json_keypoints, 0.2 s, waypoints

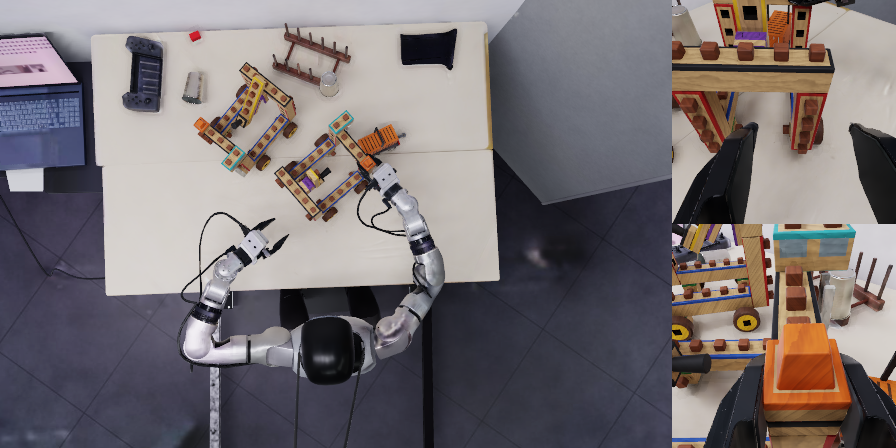R 463 -122 182, 78 57 -26, 59 -81 0, 31. L 298 120 227, 54 -75 -39, -81 -59 3, 50. Camera 240 -24 1505, 5 -1 -100, -9 -100 0
{"right": {"points": [369.5, -189.5, 213.0, 448.5, -100.9, 182.0, 478.5, -142.4, 182.1]}, "left": {"points": [233.3, 210.1, 273.0, 269.3, 99.4, 227.5, 326.0, 140.8, 225.7]}}

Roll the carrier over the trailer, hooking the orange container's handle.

{"right": {"points": [369.4, -189.4, 213.0, 457.4, -113.3, 182.1, 469.2, -129.5, 182.1]}, "left": {"points": [239.9, 180.7, 216.1, 278.2, 66.5, 182.1, 336.2, 108.3, 182.2]}}
